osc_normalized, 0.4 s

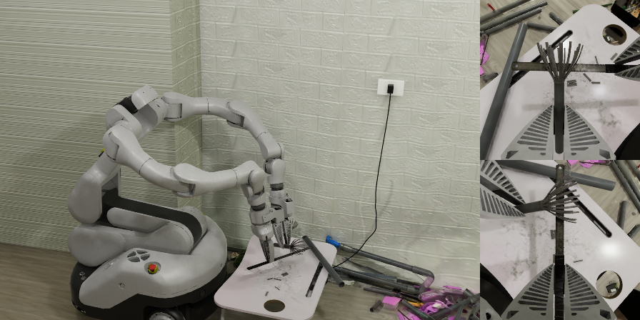R 564 -30 109, 17 10 -98, 72 -69 5, 16. L 588 113 97, 21 -21 -96, -69 -72 1, 16. Camera 1166 -2169 1462, -30 87 -38, 95 32 0

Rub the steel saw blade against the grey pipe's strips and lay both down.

[0.000, 0.000, 0.000, 0.000, 0.000, 0.000, 0.83, 0.095, 0.096, -0.025, 0.000, 0.000, 0.000, 1.00]
